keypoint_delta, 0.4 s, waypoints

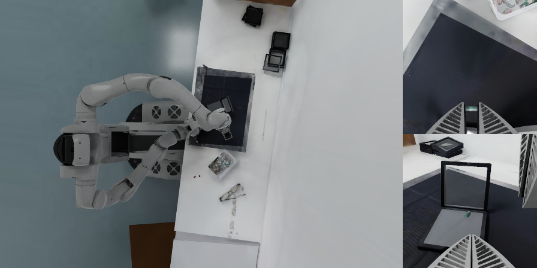R 58 1979 43, 76 49 42, 48 0 -88, 0. L 122 1921 -2, 8 99 -8, -91 4 -40, 15. Camera 2003, 0 100 -3, 100 0 0

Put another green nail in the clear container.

R500500500498500504502500496 L492493351528496479519493475
